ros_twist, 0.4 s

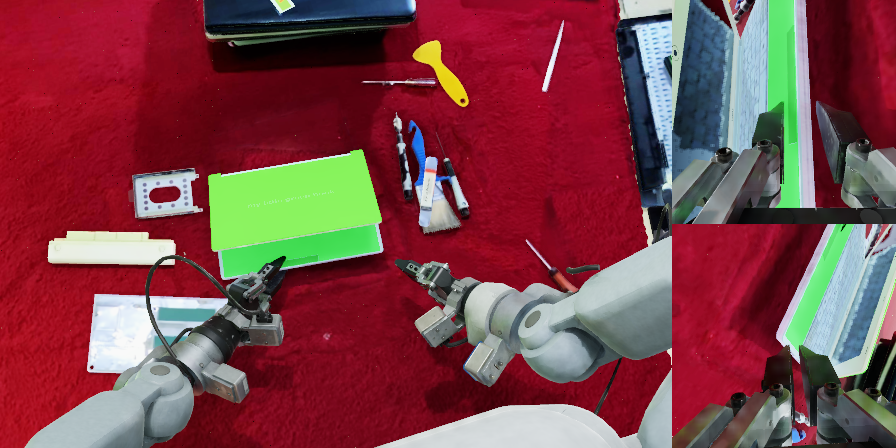R 298 -132 93, 62 45 -65, 53 37 76, 7. L 359 40 44, 52 -72 -47, -60 8 -80, 21. Camera 130 24 1329, 20 -6 -98, -30 -95 0

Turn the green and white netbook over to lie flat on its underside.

right_twist: {linear: {x: 0.001, y: 0.000, z: 0.001}, angular: {x: 0.00, y: 0.00, z: 0.00}}
right_gripper: {position: 0.006}
left_twist: {linear: {x: -0.007, y: 0.001, z: -0.029}, angular: {x: 0.00, y: 0.00, z: 0.00}}
left_gripper: {position: 0.000}
